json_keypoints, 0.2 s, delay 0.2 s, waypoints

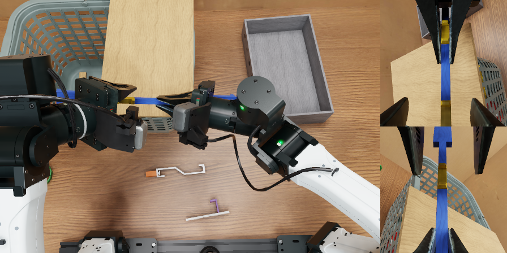R 270 102 344, 29 95 -10, 73 -15 67, 10. L 253 158 382, 51 -54 -67, -70 19 -69, 51. Camera 21 35 895, 34 3 -94, -2 -100 -4
{"right": {"points": [235.7, -12.2, 356.0, 259.6, 104.2, 334.0, 281.2, 99.8, 353.9]}, "left": {"points": [191.4, 223.5, 461.4, 228.3, 165.1, 357.1, 277.7, 151.6, 406.2]}}

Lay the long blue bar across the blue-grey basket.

{"right": {"points": [234.7, -12.0, 356.3, 263.3, 103.4, 337.1, 277.8, 100.3, 350.6]}, "left": {"points": [211.5, 202.8, 430.7, 248.4, 147.4, 324.9, 299.7, 136.9, 371.4]}}
